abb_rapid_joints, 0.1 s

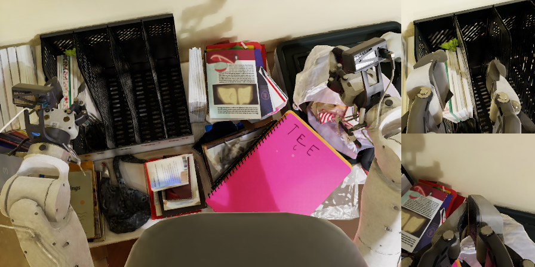R joints -77 -74 106 -124 -54 -22 64, 495 -261 373, 88 37 -31, 39 -92 3, 0. L joints 95 -99 -105 -131 83 -23 -43, 458 277 326, 96 -11 -27, -11 -99 -1, 40. Camera 188 11 1070, 21 -1 -98, -3 -100 0
T_ROB_R: MoveAbsJ [-77.3,-74.2,105.8,-124.4,-54.0,-22.3,63.7], vmax, fine, tool0;
T_ROB_R: g_MoveTo 0.0;
T_ROB_L: MoveAbsJ [95.4,-99.0,-105.1,-131.0,83.2,-23.3,-43.4], vmax, fine, tool0;
T_ROB_L: g_MoveTo 39.9;

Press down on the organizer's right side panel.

T_ROB_R: MoveAbsJ [-73.5,-74.8,100.2,-122.3,-55.8,-21.1,64.9], vmax, fine, tool0;
T_ROB_L: MoveAbsJ [99.4,-102.4,-98.0,-129.5,92.1,-18.5,-36.6], vmax, fine, tool0;
T_ROB_L: g_MoveTo 40.2;
